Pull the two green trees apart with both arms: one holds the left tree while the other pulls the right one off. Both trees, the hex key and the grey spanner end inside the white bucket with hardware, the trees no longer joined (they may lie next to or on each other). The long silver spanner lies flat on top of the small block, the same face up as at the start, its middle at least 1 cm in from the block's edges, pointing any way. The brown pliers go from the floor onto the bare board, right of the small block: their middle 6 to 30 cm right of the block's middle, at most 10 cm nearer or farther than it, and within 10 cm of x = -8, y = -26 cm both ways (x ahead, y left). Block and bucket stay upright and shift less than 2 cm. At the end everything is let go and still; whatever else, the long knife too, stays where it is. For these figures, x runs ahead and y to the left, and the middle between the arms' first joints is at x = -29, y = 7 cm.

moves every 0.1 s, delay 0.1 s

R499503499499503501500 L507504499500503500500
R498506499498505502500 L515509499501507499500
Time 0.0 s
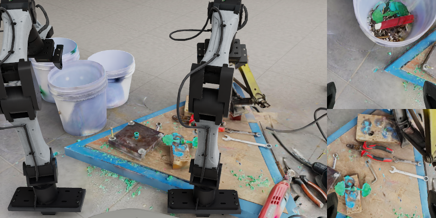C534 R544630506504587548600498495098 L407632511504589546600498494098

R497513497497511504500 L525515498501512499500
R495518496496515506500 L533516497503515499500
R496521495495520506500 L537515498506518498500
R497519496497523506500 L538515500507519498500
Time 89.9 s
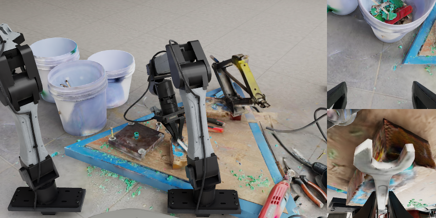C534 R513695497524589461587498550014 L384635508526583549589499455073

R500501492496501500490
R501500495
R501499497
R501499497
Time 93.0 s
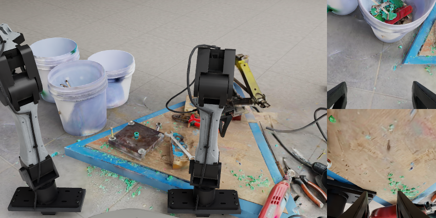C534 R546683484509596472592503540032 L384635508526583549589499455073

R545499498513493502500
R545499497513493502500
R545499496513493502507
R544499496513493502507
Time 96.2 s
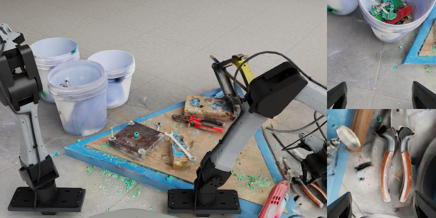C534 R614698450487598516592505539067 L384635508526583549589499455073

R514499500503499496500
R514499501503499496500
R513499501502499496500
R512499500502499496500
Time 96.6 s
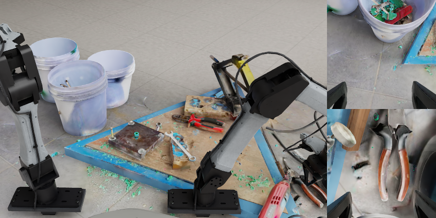C534 R615698450488598516592505539067 L384635508526583549589499455073

R510499500502499496500
R507499500502499497500
R504500501
R502500501
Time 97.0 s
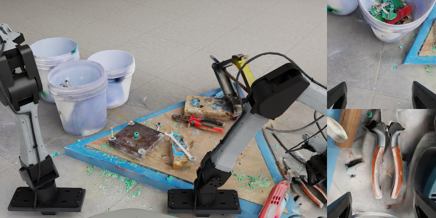C534 R617698450491598518592501540067 L384635508526583549589499455073

hold
hold
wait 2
R497507498499501501491
R494515497499502501491
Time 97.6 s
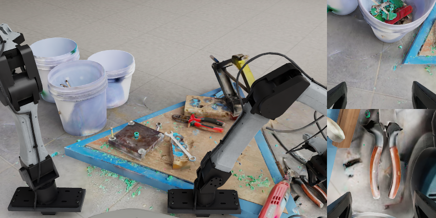C534 R618698450492598518592500540066 L384635508526583549589499455073

R491524496499502501482
R486531495499503502482
R490525495499503501482
R495522497499502500486
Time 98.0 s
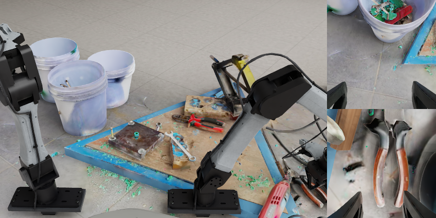C534 R615704449491598518592501540042 L384635508526583549589499455073

R498520499499502499491
R497519499
R494519500
R495516500
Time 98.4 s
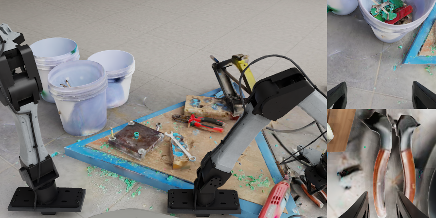C534 R616709449493598519592499540031 L384635508526583549589499455073

R495515500
R494512500
R493513500499502502500
R493513499499502502500
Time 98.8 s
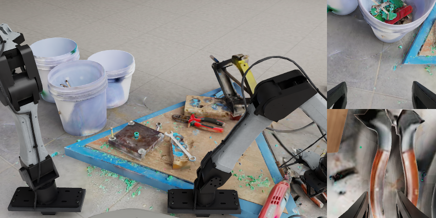C534 R616712449494598519592499540031 L384635508526583549589499455073

R493513499499502503500
R492511499499502503500
R492508500499502503500
R492505500
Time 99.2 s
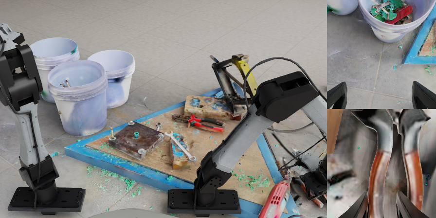C534 R616714449493598519592499540031 L384635508526583549589499455073

R492505500499502502500
R492505499499502502500
R492504499499502503500
R493503499
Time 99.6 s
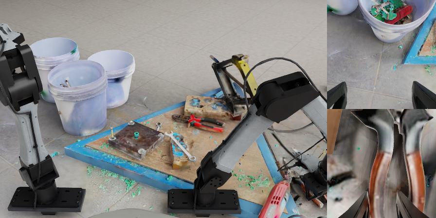C534 R616715449493598519592499539031 L384635508526583549589499455073

R496501500
R496501499
R497501499
R498500499
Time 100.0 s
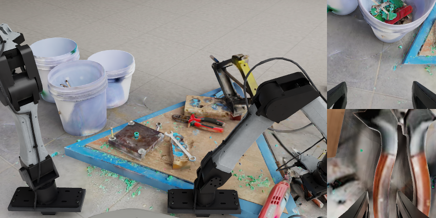C534 R615715449492598519593500538031 L384635508526583549589499455073

R498500499
R498500499
hold
hold
hold
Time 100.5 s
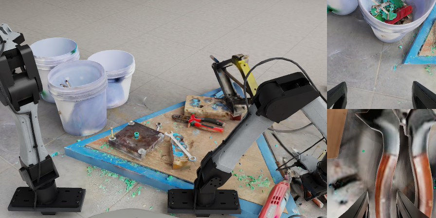C534 R614715449492598518593501537031 L384635508526583549589499455073

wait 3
R500501500
hold
R501501500500500499469
R500501500500500499469
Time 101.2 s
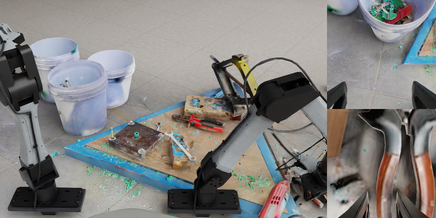C534 R614715449491598518593501537022 L384635508526583549589499455073

R500501500500500500487
R500501500500500499486
R500501500500500499486
R500494500
R499487499
R498477499
R497468500
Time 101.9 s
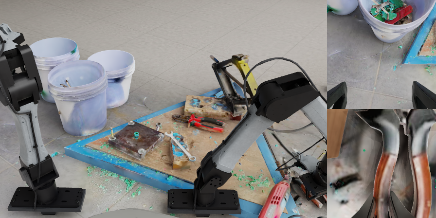C534 R614715449491598518593501537015 L384635508526583549589499455073

R497455503
R500443506
R502436509502500497490
R503434512502500497490
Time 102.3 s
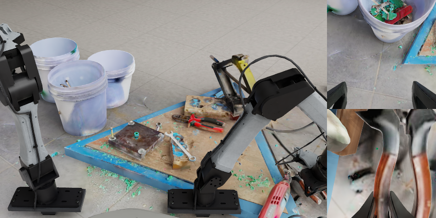C534 R612710448489598516593504537015 L384635508526583549589499455073

R501440512502500497490
R499447511
R497460508
R499469506502501498490
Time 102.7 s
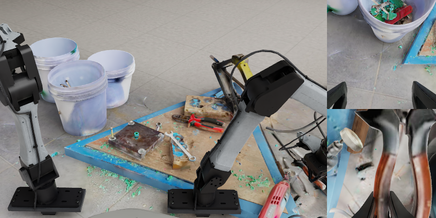C534 R612696450490598516592504538015 L384635508526583549589499455073

R501475506503501497490
R504477506503501496490
R506477506503500495490
R507477506503500495490
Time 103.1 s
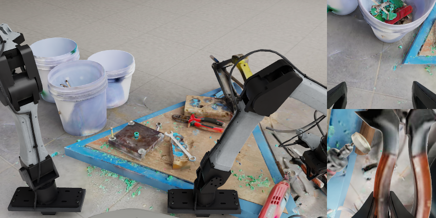C534 R611695450487598516592506538015 L384635508526583549589499455073

R507479506503500495490
R504486505503500497490
R500494504
R498501503
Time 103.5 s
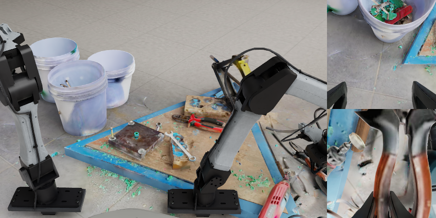C534 R613689451492598517593501538015 L384635508526583549589499455073

R499502502
R501503501
R501503501
R501503500
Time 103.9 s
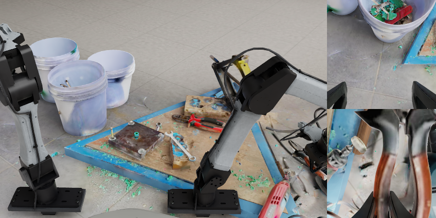C534 R612689452492598518593501538015 L384635508526583549589499455073

R501503500
R501503500
R501503500
R501502500
R501502500
R493502506
R486501513500501500490
R475501521
R467497525500503499490
R466492526500504497490
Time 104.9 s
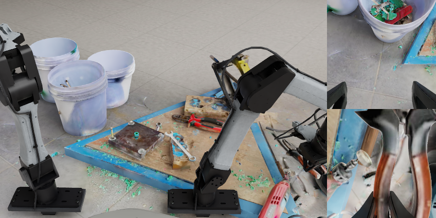C534 R608691457489598518592504539015 L384635508526583549589499455073

R467491525500505497490
R468495523501506497490
R467499522501506498490
R465501520501506498490
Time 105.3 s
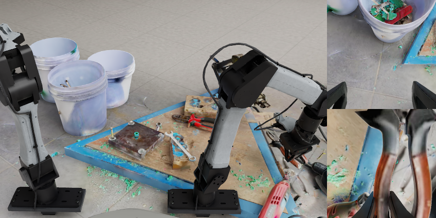C534 R596689466490598517592503538015 L384635508526583549589499455073

R465502521501506498490
R465503519501506497490
R466505518501507498490
R466507515501507497490
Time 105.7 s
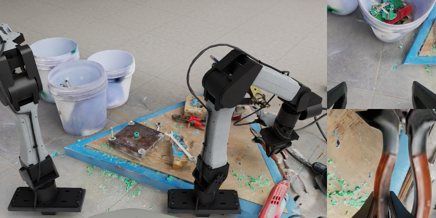C534 R583691473490598517593503537015 L384635508526583549589499455073

R466508514501507497490
R466509514501507497490
R470509513502507497490
R482507509502507497490
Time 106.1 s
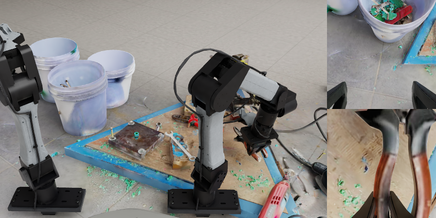C534 R569694477489598516594504535015 L384635508526583549589499455073

R488510507502506496490
R492512508502506496490
R491513508502504496490
R494511506501504496490
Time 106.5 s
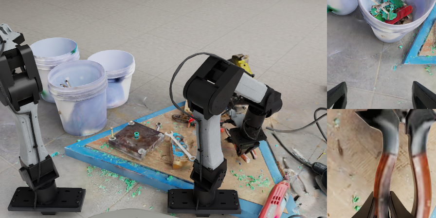C534 R562697480489598516595505532015 L384635508526583549589499455073

R500507505502504495490
R503506504502503495490
R504507503502502495490
R504509502502502495490
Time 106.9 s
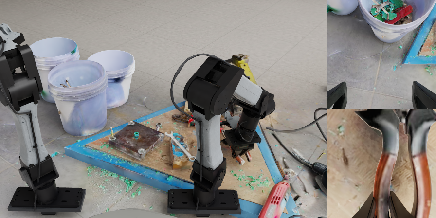C534 R560700481489598516595506530015 L384635508526583549589499455073

R503510502502501495490
R503510502501501495490
R504508503501501495490
R505506502501501496490
